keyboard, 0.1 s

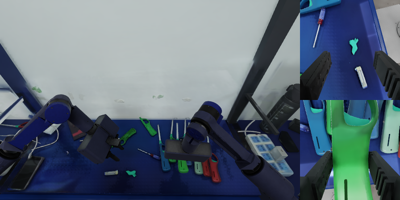R 127 578 278, 4 97 23, 99 -2 -11, 34. L -130 535 278, 49 87 -11, -22 0 -98, 41. Base. Camera 693, -1 67 74, 100 1 0

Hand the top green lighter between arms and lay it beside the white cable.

R> a9 f1 q5 x34
